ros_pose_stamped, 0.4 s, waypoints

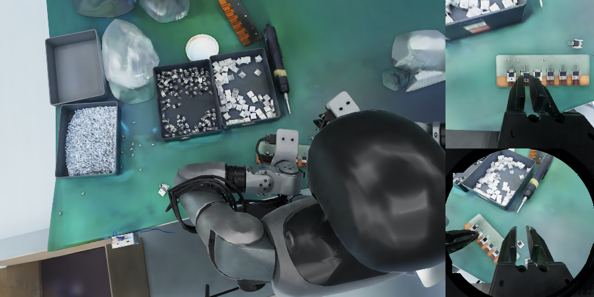R 244 -124 98, 63 32 -71, 46 -89 1, 15. L 184 -17 31, 47 -18 -86, -31 -95 3, 9. Camera 38 160 756, 26 -5 -96, -19 -98 0
right_pose: {position: {x: 0.2438, y: -0.1240, z: 0.0981}, orientation: {x: -0.898, y: -0.223, z: -0.370, w: 0.086}}
right_gripper: {position: 0.0146}
left_pose: {position: {x: 0.1836, y: -0.0166, z: 0.0311}, orientation: {x: 0.954, y: -0.145, z: 0.257, w: 0.056}}
left_gripper: {position: 0.0086}

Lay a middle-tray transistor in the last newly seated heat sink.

right_pose: {position: {x: 0.2437, y: -0.1239, z: 0.0981}, orientation: {x: -0.897, y: -0.223, z: -0.370, w: 0.087}}
right_gripper: {position: 0.0139}
left_pose: {position: {x: 0.1836, y: -0.0162, z: 0.0240}, orientation: {x: 0.954, y: -0.143, z: 0.258, w: 0.052}}
left_gripper: {position: 0.0009}
